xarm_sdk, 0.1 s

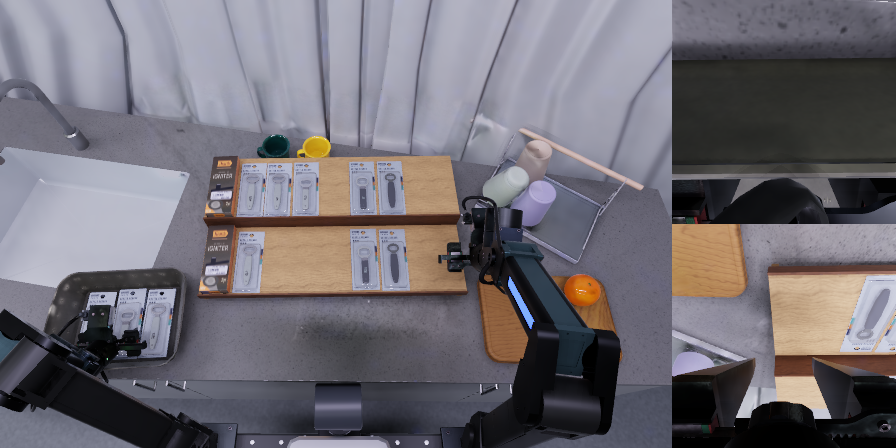R 373 -283 176, 43 0 -91, -1 100 0, 58. L 235 512 32, 63 4 -78, -6 100 1, 56. Camera -5 -6 1035, 47 2 -88, 1 -100 -1
right.set_servo_cartesian([373.1, -282.8, 175.8, -179.9, 25.2, -179.4])
right.set_gripper_position(580)
left.set_servo_cartesian([235.0, 511.7, 32.0, 179.6, 38.9, -177.1])
left.set_gripper_position(568)

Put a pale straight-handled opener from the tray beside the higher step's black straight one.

right.set_servo_cartesian([373.1, -282.8, 175.8, -179.8, 25.2, -179.4])
right.set_gripper_position(573)
left.set_servo_cartesian([235.2, 512.6, 29.0, 179.7, 38.8, -176.9])
left.set_gripper_position(168)
